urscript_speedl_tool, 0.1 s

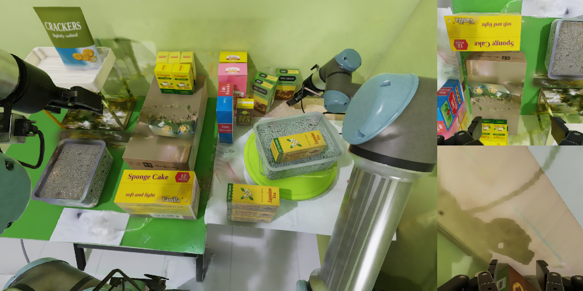R 295 751 700, -31 90 31, -72 -1 -70, 51. L -307 352 319, 2 89 45, -100 0 5, 87. Camera 771, -4 85 53, 100 4 0

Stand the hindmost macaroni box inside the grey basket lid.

speedl(in_tool([-0.013, 0.007, 0.008, 0.00, 0.00, 0.00]), a=5) # right
rq_move(109) # right
speedl(in_tool([0.000, 0.000, 0.000, 0.00, 0.00, 0.00]), a=5) # left
rq_move(1) # left
